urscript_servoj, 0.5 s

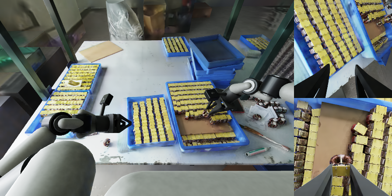R joints -27 65 -36 -106 -1 0 -64, 481 -207 142, 2 46 -89, 97 20 12, 24. L joints 27 65 19 -138 86 49 -10, 405 157 155, 40 -71 -58, -38 -70 60, 37. Torso joints 643. Base. Camera 64 64 643, 71 1 -71, 0 -100 -1
servoj([-0.4645, 1.1317, -0.6355, -1.8434, -0.0256, -0.0085, -1.1231]) # right
rq_move(187) # right
servoj([0.4774, 1.1414, 0.3267, -2.4153, 1.4935, 0.8548, -0.1709]) # left
rq_move(150) # left
set_torso([0.643])
set_base([0.000, 0.000, 0.0000])

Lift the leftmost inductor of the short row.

servoj([-0.3652, 1.1670, -0.5340, -1.7491, 0.2768, -0.2995, -1.1107]) # right
rq_move(206) # right
servoj([0.3805, 0.9606, 0.0798, -2.3530, 1.5548, 0.7994, -0.1772]) # left
rq_move(148) # left
set_base([0.000, 0.000, -0.0005])
